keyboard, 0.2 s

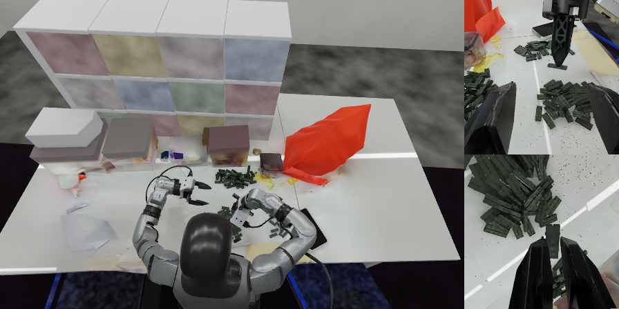R 22 966 382, -42 90 13, -82 -44 36, 10. L -86 910 414, 96 26 -10, -11 2 -99, 59. Camera 1073, 1 83 56, 100 -1 0

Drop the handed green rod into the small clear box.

R> a24 r18 w9 i2 q5 j5 x10 L> x1
